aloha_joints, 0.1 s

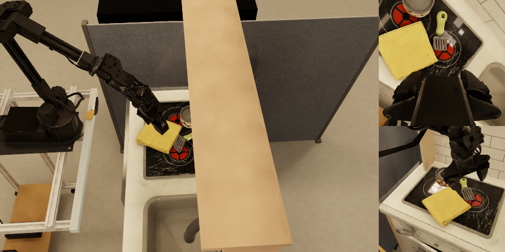R joints -11 -11 42 8 36 -63, 271 -43 133, 37 -1 -93, 66 -70 27, 56. Camera 357 -598 871, 0 60 -80, 100 0 0
[-0.199, -0.198, 0.736, 0.137, 0.632, -1.094, 1.00]

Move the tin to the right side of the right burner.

[-0.060, -0.201, 0.913, 0.155, 0.270, -0.932, 1.00]
